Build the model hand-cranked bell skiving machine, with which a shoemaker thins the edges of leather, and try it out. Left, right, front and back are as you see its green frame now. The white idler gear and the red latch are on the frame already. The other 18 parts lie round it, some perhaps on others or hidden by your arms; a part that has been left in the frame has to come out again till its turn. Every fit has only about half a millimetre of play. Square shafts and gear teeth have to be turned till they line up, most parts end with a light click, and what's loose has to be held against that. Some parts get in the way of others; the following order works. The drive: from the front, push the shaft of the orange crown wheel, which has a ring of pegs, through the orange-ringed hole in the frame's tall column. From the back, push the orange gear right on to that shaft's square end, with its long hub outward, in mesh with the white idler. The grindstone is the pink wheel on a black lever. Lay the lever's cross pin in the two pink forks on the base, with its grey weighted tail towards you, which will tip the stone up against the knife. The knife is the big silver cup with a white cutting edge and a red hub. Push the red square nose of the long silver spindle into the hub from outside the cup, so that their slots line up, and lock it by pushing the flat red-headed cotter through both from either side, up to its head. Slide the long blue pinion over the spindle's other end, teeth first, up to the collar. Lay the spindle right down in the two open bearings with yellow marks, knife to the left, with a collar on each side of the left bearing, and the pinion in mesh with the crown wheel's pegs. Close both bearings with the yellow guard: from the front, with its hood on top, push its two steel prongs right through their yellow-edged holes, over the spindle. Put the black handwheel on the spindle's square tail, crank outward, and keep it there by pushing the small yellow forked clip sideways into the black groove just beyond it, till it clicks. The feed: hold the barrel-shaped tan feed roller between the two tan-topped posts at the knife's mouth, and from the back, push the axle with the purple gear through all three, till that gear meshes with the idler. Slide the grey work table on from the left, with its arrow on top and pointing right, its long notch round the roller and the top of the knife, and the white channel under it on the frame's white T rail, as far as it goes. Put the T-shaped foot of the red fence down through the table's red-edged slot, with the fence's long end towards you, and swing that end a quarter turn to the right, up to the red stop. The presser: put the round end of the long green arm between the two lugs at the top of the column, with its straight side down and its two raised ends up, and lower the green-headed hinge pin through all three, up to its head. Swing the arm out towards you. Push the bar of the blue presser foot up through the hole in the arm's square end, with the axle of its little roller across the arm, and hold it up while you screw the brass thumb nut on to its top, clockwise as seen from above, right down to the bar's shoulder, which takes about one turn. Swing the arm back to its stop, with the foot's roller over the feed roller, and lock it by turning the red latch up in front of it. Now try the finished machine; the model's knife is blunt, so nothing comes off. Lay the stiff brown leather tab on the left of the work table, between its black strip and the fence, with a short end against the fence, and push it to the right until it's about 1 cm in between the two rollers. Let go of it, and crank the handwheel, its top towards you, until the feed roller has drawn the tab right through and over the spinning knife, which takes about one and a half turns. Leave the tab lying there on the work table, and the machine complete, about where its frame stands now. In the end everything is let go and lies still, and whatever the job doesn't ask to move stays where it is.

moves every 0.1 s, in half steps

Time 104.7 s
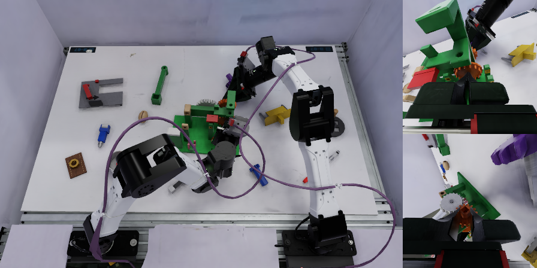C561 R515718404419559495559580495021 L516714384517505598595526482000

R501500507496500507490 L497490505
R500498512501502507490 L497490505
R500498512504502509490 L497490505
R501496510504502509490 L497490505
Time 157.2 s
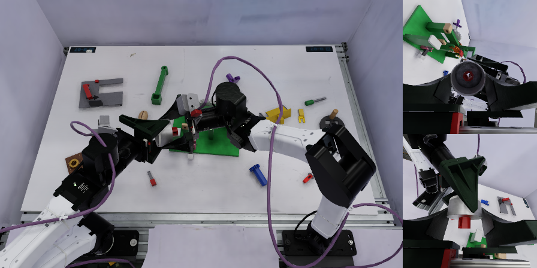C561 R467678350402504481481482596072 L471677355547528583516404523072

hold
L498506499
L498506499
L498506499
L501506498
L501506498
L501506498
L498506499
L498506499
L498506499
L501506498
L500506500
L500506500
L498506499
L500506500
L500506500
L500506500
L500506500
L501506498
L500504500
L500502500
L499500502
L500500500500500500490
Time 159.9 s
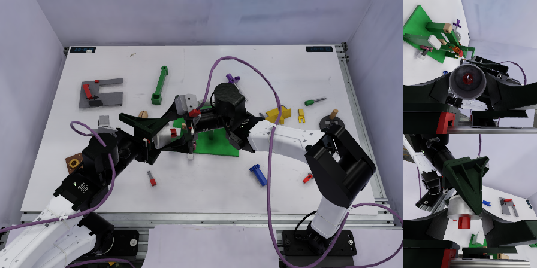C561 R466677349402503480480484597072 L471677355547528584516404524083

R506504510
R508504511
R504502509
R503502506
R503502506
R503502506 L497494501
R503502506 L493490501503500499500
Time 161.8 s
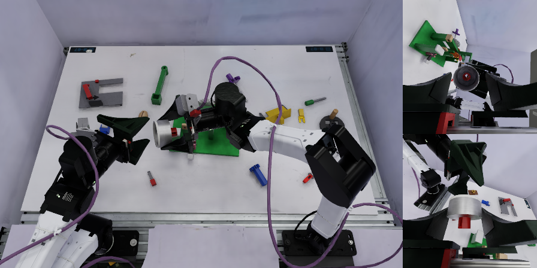C561 R467677349402504481480482596072 L457673354542526587514403522083

R498480499 L444480485480516519500
R497464501501502498490 L446472486478522520500
R497458501 L461478483477524517500
R487468502502508492490 L464480478481526510500
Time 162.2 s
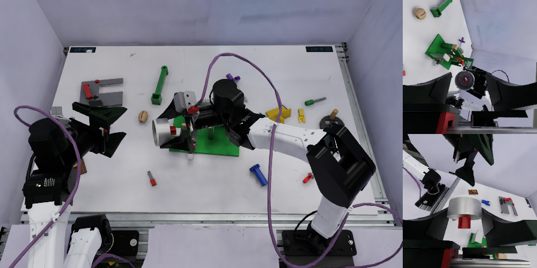C561 R466676350402505481480484597072 L444667356538536585522407530083

R480484503500512484490 L465482469485528503500
R480490503501514482490 L467478468489524499500
R480500498502516476490 L459470470499520493500
R483516493501516469490 L463468468505522487500
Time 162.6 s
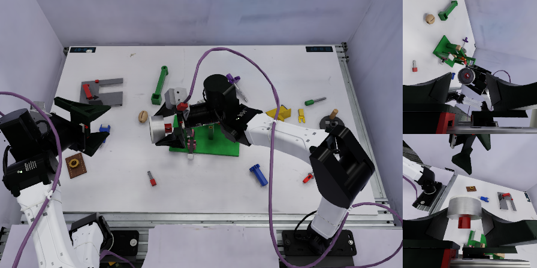C561 R463676352402514487485487598072 L434664355539541583524409534083

R490520494501514469490 L467468470509518484500
R496528491504514463490 L465458473516514484500
R501540489506514457490 L470454472521514482500
R510552483508514449490 L490460474518514485500
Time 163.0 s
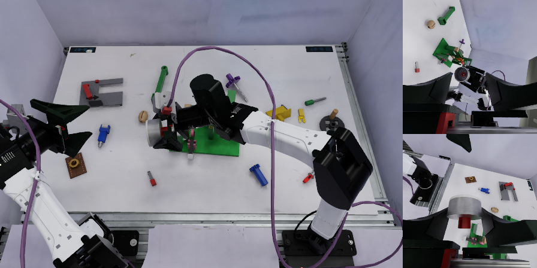C561 R462680351405531494490488599072 L423660353540535585517406530083

R517558478508510445490 L504470481514514487500
R528570474510508441490 L525480484509516491500
R539580476511506440490 L526482487507514492500
R549590475511502440490 L522486489504512493500
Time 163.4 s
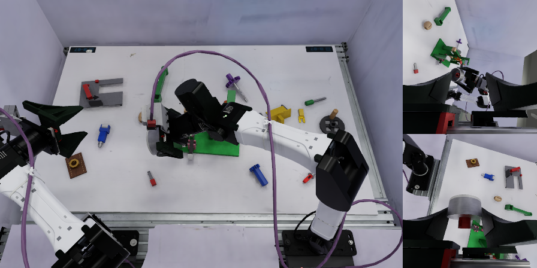C561 R465687348416554499490486598072 L423658352543531585516405526083

R552590472513498441490 L518486492504510493500
R556586474514494442490 L515488494503508495500
R556582474516492443490 L509494496502504497500
R560578474518488444490 L505498498
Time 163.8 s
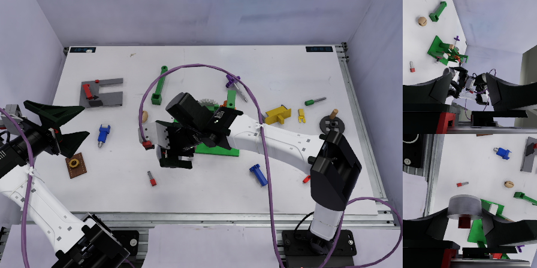C561 R472699344433575502484484597072 L424657351546528584515404524083

R562578475517486445490
R567576475517484445490
R568576476517484445490
R573576477517482445490
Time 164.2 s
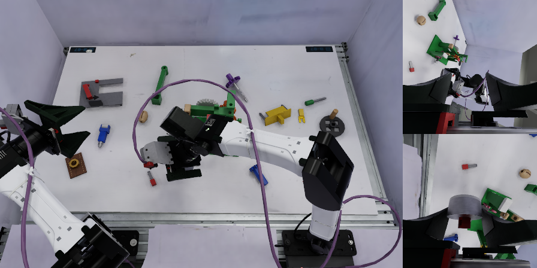C561 R480708341453588504473481594072 L425657351547528584515404524083

R576578474515480444490
R583578475513478443490
R590580475513476441490
R594576475513474441490
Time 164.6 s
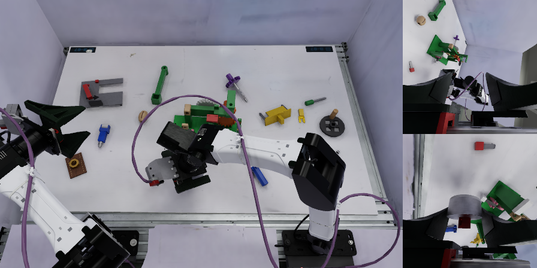C561 R488716338472596508460481590072 L425656351547528584515404523083

R594570475513472441490
R594560475513472441490
R594554479513470441490 L497502501
R596548480511470440490 L497502501
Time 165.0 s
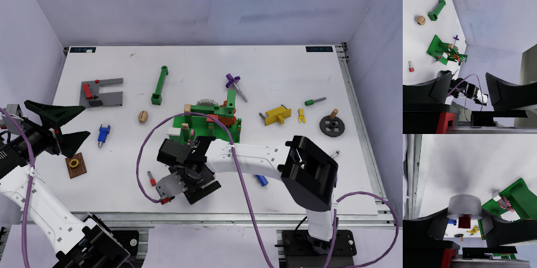C561 R497723336493599512446486583072 L425656351547528584515404523083

R595542482510470441490 L497502501
R580532485507476451490
R571530487506480457490
R563528490505482462490
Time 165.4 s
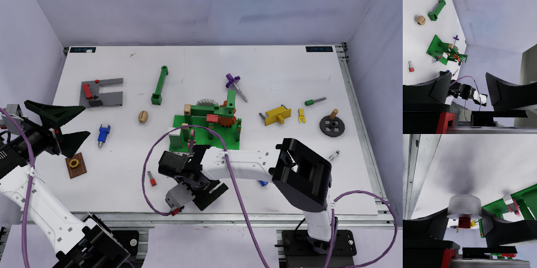C561 R503727335506598516436492577072 L425656351547528584515404523083

R556526490504486468490
R550528489502490471490
R543526489501492478490
R537528491499494481490
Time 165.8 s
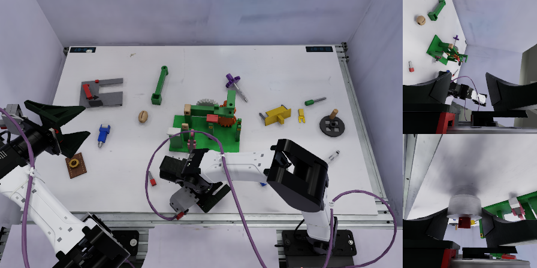C561 R506730335512598518433495574072 L425656351547528584515404523083

R534528489500496484490
R530528492500496484490
R527530492499496486490
R527526492501496487490
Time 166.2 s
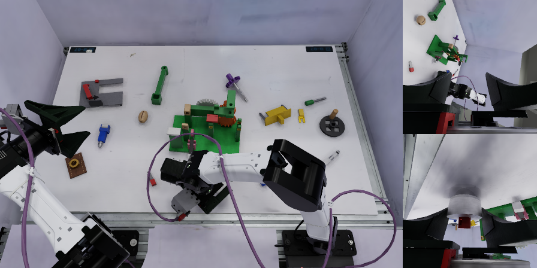C561 R506732335514598517433496574072 L425656351547528584515404524083

R528522491501496487490
R530516492501498487490
R527512492501498487490
R527512492501496487490
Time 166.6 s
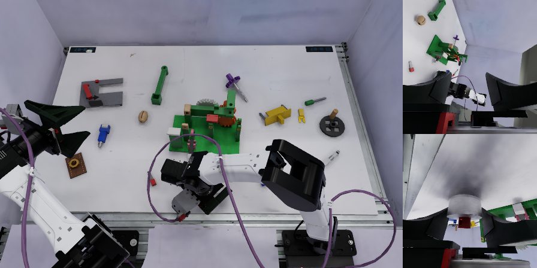C561 R506733335513598517433496574072 L425656351547528584515404524083

R530512492499496486490
R525510491501498487490
R517506494499498490490
R512500495499498493490
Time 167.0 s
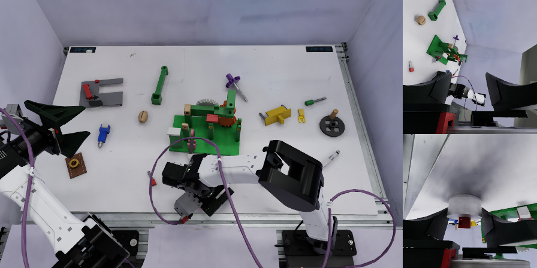C561 R508735335517597518432498573072 L425656351547528584515404524083

R509498496
R508498498
R506498497
R504500497
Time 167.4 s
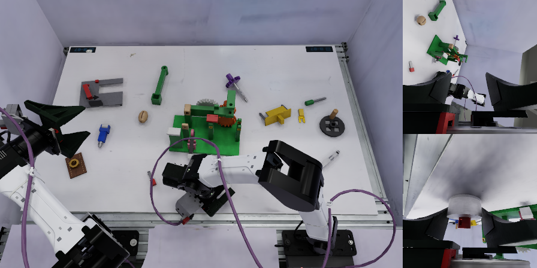C561 R509735334519597518432500573072 L425657351546528584515404524083

R501500498
hold
hold
hold
R499500502499500502514
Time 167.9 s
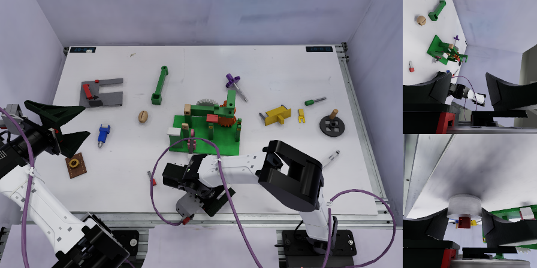C561 R510735334519597518432500573072 L425657351546528584515404524083

R499500502501500503513
R499500502501500503512
hold
R496498503
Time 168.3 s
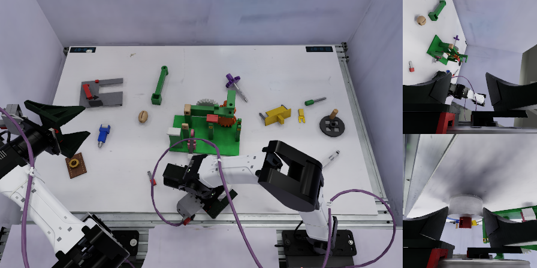C561 R510735334520596518431501573083 L425657351546528584515404524083

R495498502
R495498502
R495498502
R494496503
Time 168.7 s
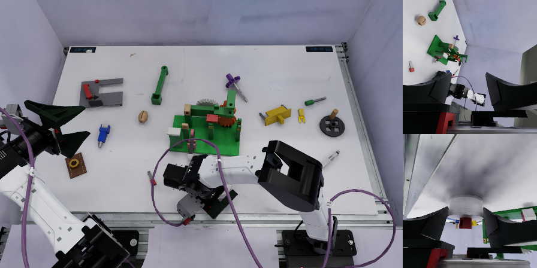C561 R510735334519596518431501573083 L425657351546528584515404524083

R489490499
R487486495
R488484493502502505500
R486482492
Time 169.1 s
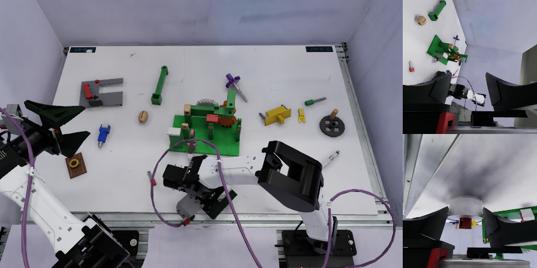C561 R510735333519597518431500572083 L425657351546528584515404524083

R489482496
R489482499
R489482499502504505500
R489482499502504505500
R488474498
R489466496
